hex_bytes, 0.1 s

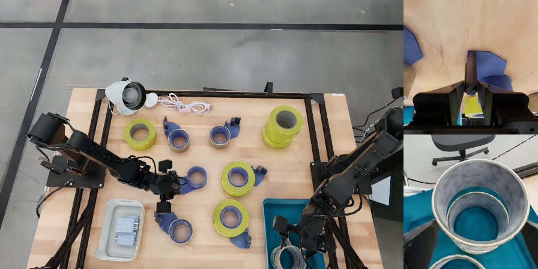R 290 932 28, -27 71 -65, -93 -1 37, 74. L -90 997 234, 57 82 1, -2 1 100, 19. Camera 1040, 0 91 42, 100 0 0

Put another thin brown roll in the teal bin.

7E88028168008008008E2800800800800800800FFF
